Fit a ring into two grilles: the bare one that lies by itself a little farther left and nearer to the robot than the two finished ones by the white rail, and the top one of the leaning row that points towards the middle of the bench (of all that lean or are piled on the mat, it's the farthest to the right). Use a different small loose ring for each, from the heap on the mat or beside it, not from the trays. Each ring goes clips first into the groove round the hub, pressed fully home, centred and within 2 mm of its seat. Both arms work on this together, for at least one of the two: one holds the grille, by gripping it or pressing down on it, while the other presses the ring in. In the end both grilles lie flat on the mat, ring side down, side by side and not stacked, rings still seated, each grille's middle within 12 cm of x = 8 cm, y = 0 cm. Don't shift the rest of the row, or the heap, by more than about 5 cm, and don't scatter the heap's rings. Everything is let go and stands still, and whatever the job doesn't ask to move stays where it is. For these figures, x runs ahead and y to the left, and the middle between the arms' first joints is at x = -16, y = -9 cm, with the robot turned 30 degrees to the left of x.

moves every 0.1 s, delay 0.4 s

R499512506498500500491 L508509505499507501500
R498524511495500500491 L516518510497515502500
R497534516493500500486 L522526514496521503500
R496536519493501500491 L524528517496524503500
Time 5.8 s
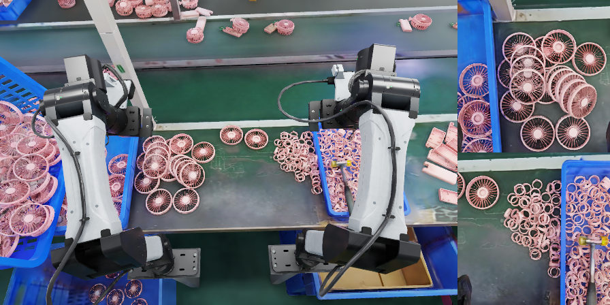C559 R557629352498587549600501503098 L430630351500588548600500500098

R497535521494501500486 L525528518497525503500
R498534521495502499491 L525526518498526502500
R498534521495502499486 L526526518498526502500
R498534521494501499491 L527526518498527502500
R498535521494501499477 L527527517497527502500
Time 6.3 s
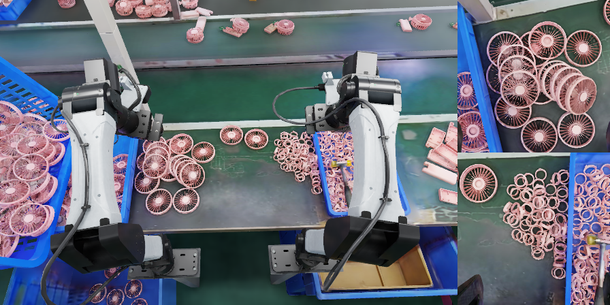C559 R555640355497591541600502504080 L436638354506590543598502482098

R498535521494501499482 L528527516497527502500
R497536519494501499490 L527527515497527501500
R496536519494501499500 L527528514496527501500
R498524513496501499500 L527528514496527501500
R499513507 L528528514496527501500
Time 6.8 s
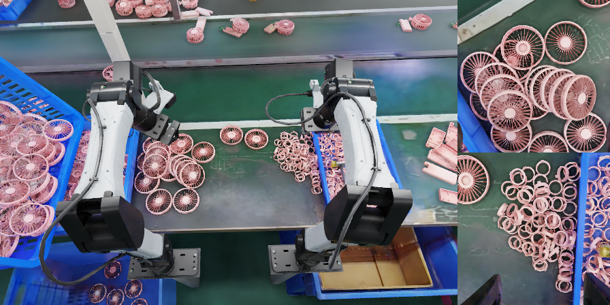C559 R554656364498595532600501503047 L445650362515593534586504449098

R500503502 L528526514497527501500
L528522515497527501500
R499501498 L526518515498525501500
R499501498 L523516513498522500500
R499501498 L519514509498519499500
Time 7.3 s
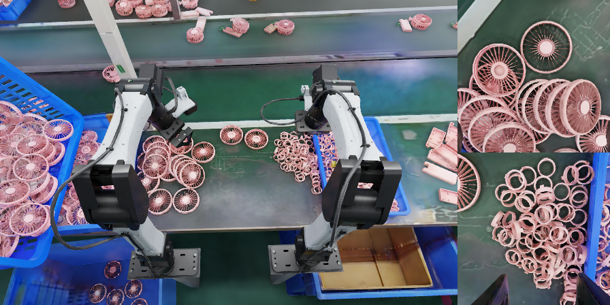C559 R553665369499596527600501503047 L454662368520595522568503427098

R500501498 L513507504498513499500
R500501498 L512505503498511498500
R500501497 L512504502498510498500
R500501498 L513505502497510498500
R500501498 L512507500496509498500
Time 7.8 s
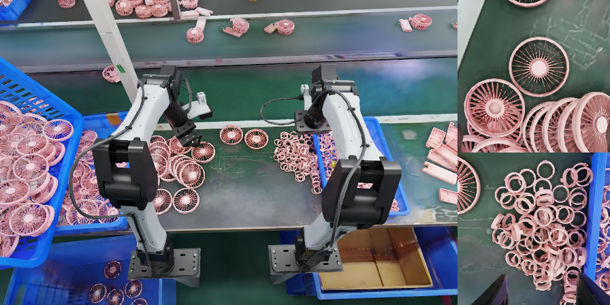C559 R553664369499596528600500502047 L461671374522597514546502411098

R500501498 L511507499496509498500
R500501498 L510506498496508498500
R500501498 L511505498496508499500
R500501498 L510504497496507498500
R500501498 L508502495496505498500
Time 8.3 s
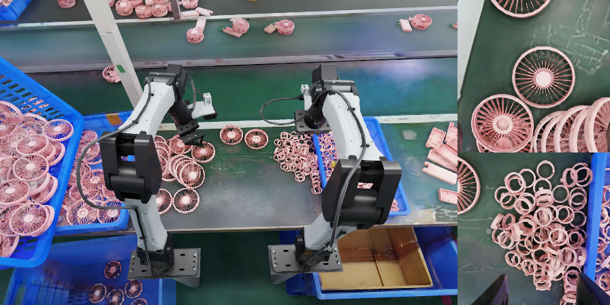C559 R553664369499596528600500502047 L463673377522597512536503407098

R500501498 L505501494496503498500
L504500494496502498500
L504500494496502498500
L504500494496501498500
L504500494496501498500
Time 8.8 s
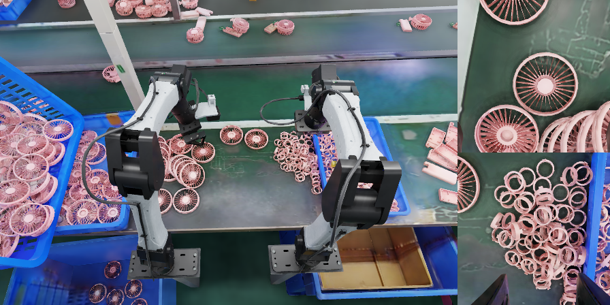C559 R553665369499596527600500502047 L465675378522597510530503405098

L504500494496501498500
L504500494495501498500
L504500494496501498500
L504500494496501498500
L504501493495501498500
L504501493495501498500
L504501493495501498500
L504501493496501498500
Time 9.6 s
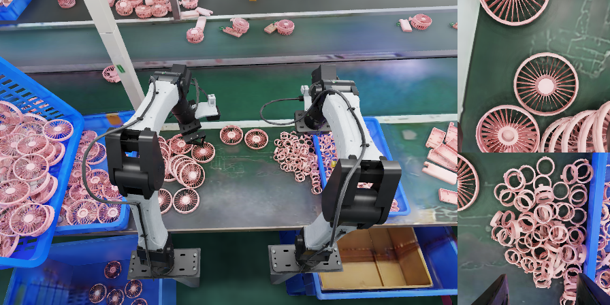C559 R553665368499596527600500502047 L465675378522597510530503405098

L504501493496501498500
L504501494496501498500
L504501494496501498500
L504501495496501498500
L504500495497501498500
L503500495497501498500
L503500495497501498500
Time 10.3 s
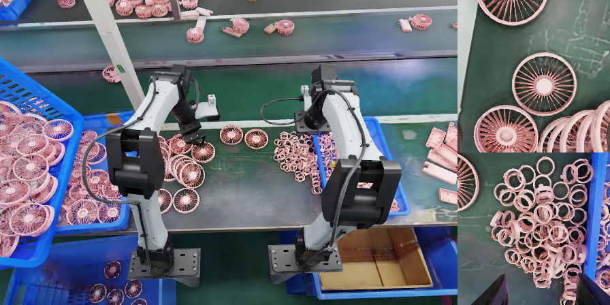C559 R553665368499596527600500502047 L466675378523597509530502405098

L503500495497501498500
L503500495497501498500
L503500495497501499500
L503500495497501499500
L503500496
L503500497
L503500497
L502500497
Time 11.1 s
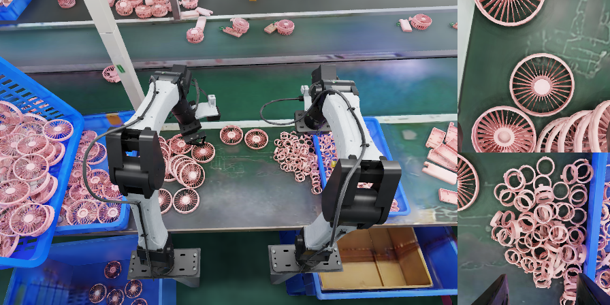C559 R553665368499596527600500502047 L466675378523597508529501404098

L501500497
L501500498
R497504498500506500486 L502515497
R495508497501512500486 L502530496
R494511496501515500493 L502540495
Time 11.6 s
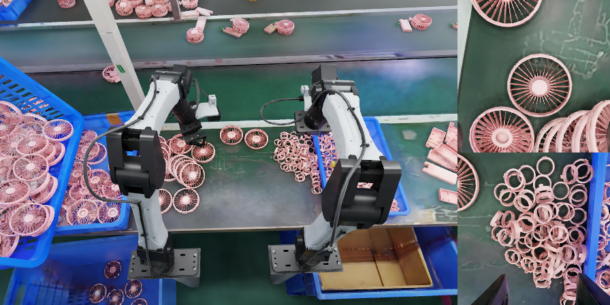C559 R553665368499596527600500502047 L466675377523597507529500404098

R493513493502520500500 L502540497
R493511493504524499500 L503535503503500498500
R492510493505527499500 L503533505503500498500
R493509494506529498500 L502533504
R495509495506531498500 L502523504
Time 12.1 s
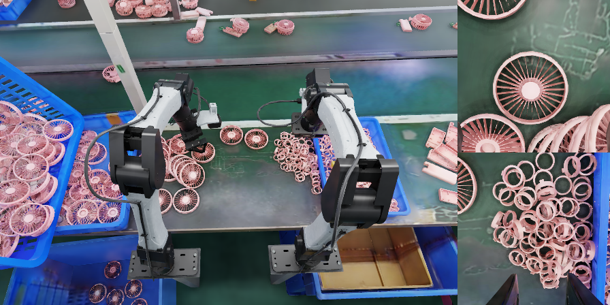C559 R551668367502597525600500493034 L466683375523597504529497404098

R496510494506531498500 L502513503
R496510493506531498500 L502505502
R496511493506531498500 L501503500
R496512493506532498500 L501503498
R496513492506532498500 L501504498
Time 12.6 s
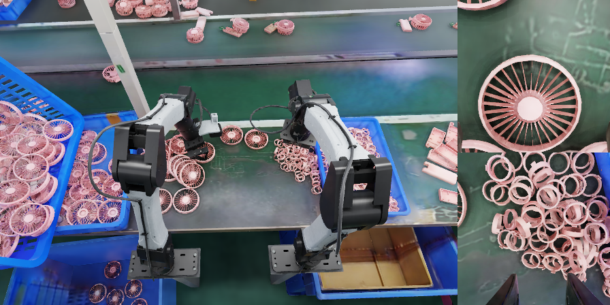C559 R546676364511597523592499461034 L466694375524597505529498404098

R496516491505532497500 L500504497
R496518491503532497500 L500504497
R497520490502531497500 L500504497
R498520489502531497500 L501504497
R499520489502529497500 L501504497
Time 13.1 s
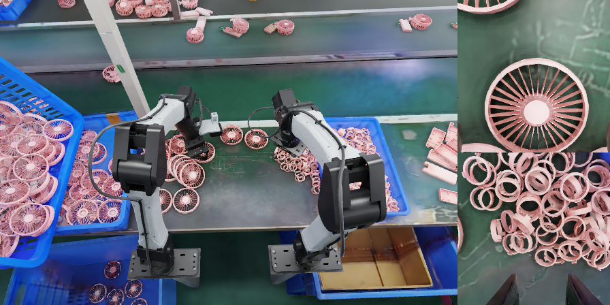C559 R542680362519596523575501434034 L467694376524597507529499404098

R500520489502527496500 L500504497
R503521491501521496500 L500504497
R506520492501515496500 L500504497
R508517493500510497500 L501504497
R508514495500506497500 L501504496
